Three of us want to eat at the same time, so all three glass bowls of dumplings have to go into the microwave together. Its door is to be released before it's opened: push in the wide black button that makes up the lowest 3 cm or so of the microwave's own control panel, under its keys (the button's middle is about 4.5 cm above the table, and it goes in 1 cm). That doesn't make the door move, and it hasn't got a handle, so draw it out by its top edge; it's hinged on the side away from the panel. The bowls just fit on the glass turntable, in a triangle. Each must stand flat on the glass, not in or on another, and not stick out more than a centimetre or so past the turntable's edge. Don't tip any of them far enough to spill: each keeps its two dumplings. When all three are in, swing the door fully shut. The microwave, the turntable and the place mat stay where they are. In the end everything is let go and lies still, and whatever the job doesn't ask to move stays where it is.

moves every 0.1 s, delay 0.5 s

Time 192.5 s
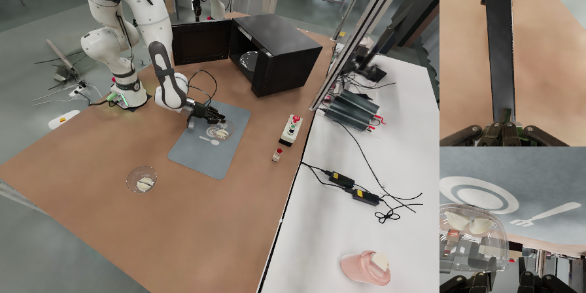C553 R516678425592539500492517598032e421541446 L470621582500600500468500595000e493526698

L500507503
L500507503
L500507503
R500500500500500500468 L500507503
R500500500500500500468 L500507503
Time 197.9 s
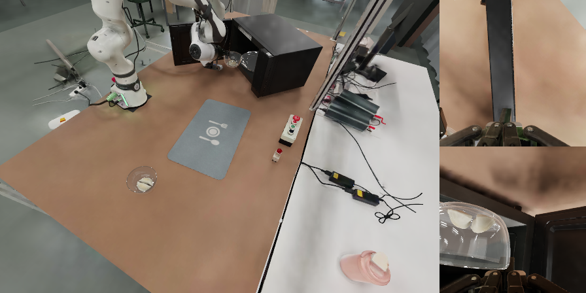C553 R519655557547539579412517545006e424538477 L470621582500600500468500595000e493526698

R536505542 L500507503
R536506540 L500507503
R536507534 L500507503
R536507530 L500507503
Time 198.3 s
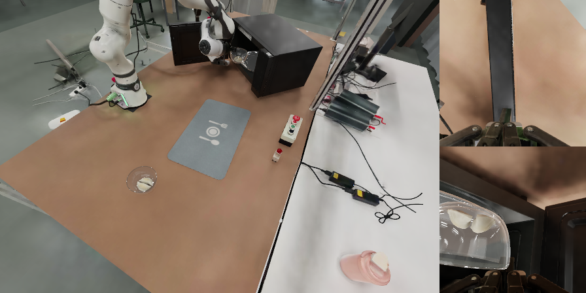C553 R531656573547539579412517544006e435546481 L470621582500600500468500595000e493526698

R534507524 L500507503
R532507522 L500507503
R528506518 L500507503
R525505517 L500507503
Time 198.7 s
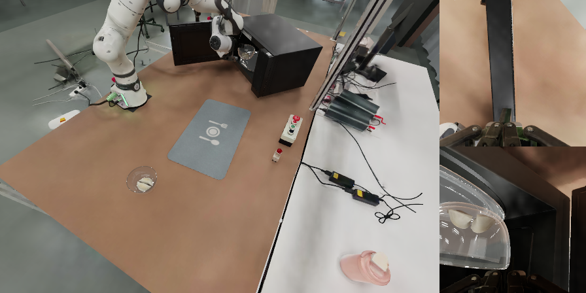C553 R545658591548539578412517545006e445560490 L470621582500600500468500595000e493526698

R515507511498500500494 L500507503
R507508506497500501494 L500507503
R501505502 L500507503
R500503500 L500507503
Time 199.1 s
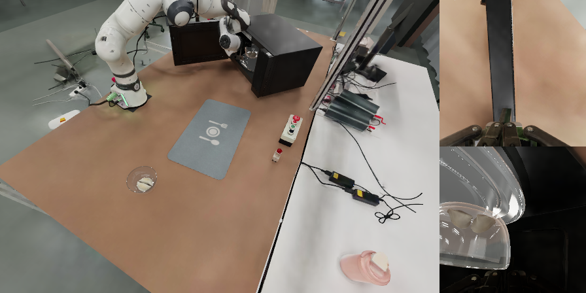C553 R559660600548539578412517545006e451573497 L470621582500600500468500595000e493526698

R499503501 L500507503
R499503501 L500507503
R498503501 L500507503
R498503501 L500507503
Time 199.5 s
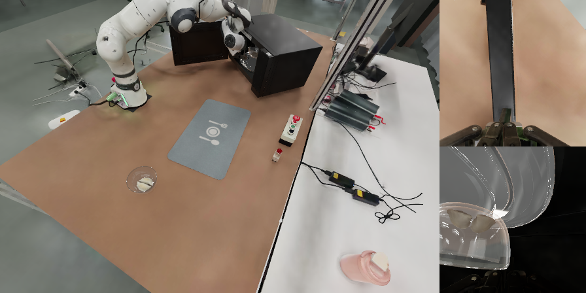C553 R565662604548541578412518545006e453581502 L470621582500600500468500595000e493526698

R498503501 L500507503
R499502500 L500507503
R499502500 L500507503
R499502500 L500507503
R499502500500500500519 L500507503
R499502500500500500519 L500507503
R499501500500500500518 L500507503
